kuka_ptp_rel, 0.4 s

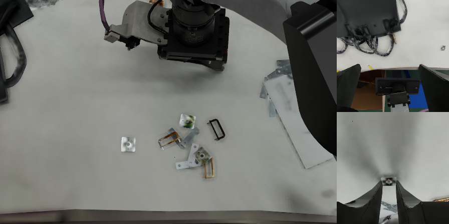R joints 34 127 96 -60 1 -50, 342 -65 14, -1 -2 -100, 100 -10 -1, 20. L joints 12 86 110 -88 5 9, 270 305 307, 44 0 -90, 2 -100 1, 87. Camera 0 -2 703, 35 2 -94, 0 -100 -2

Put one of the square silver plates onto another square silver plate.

R: PTP_REL {A1 5.06, A2 -1.00, A3 3.49, A4 -4.54, A5 -0.55, A6 26.73}
R: GRIP(0.0)
